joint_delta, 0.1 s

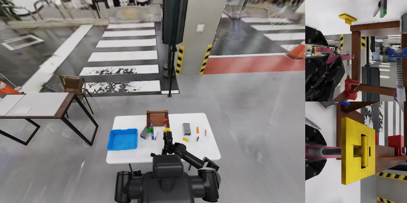R joints -22 -30 54 -106 -59 20 -59, 518 -80 143, 85 0 -53, 0 -100 0, 26. L joints -15 6 -76 -74 129 -54 -32, 456 -72 114, 97 -24 0, 0 0 100, 18. Camera -84 47 1376, 65 1 -76, -2 -100 -3

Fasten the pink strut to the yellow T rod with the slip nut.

R500500500500500500500474 L505503498493497496500501
